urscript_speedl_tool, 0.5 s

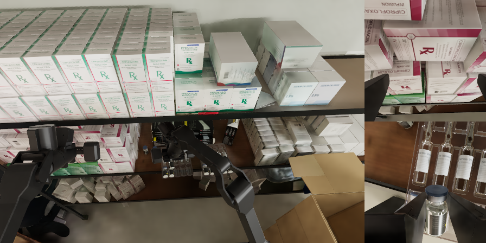R -54 766 439, -23 96 16, 94 19 27, 16. L -361 564 375, -2 65 76, 100 1 2, 86. Camera 853, 0 75 66, 100 0 0

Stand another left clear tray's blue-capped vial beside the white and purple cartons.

speedl(in_tool([0.029, -0.045, 0.009, 0.12, 0.33, -0.22]), a=5) # right
rq_move(248) # right
speedl(in_tool([0.000, 0.000, 0.000, 0.00, 0.00, 0.00]), a=5) # left
rq_move(0) # left
